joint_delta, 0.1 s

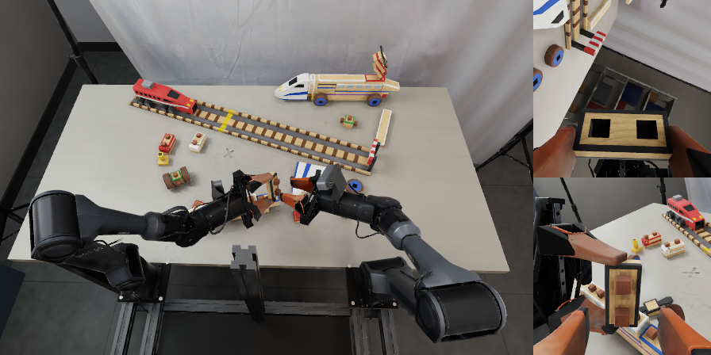R joints 2 60 -14 -80 -57 69, 176 -83 212, 38 89 -26, 85 -45 -27, 51. L joints -69 81 -21 -14 -48 -105, 184 -29 201, 55 -82 -14, 38 10 92, 63. Camera -192 -49 903, 50 3 -86, 3 -100 -2

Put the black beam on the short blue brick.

R509505500511505490501 L500500499500500500487
